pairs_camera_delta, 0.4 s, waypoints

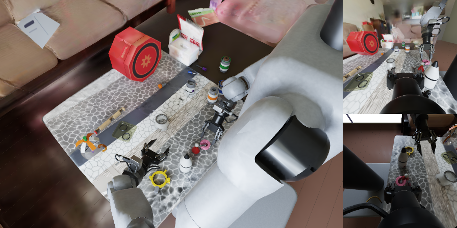R 162 138 1047, -32 82 47, -78 -51 36, 49. L -40 134 1008, 46 -44 77, 86 41 -29, 70. Camera 992, 0 -58 -82

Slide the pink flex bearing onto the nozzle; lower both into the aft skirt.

R: position x=-13 y=+3 z=+0 rotation rx=+0.3 ry=+0.0 rz=-0.1 grip=-42 | L: position x=+0 y=+0 z=+0 rotation rx=+0.1 ry=-0.1 rz=+0.1
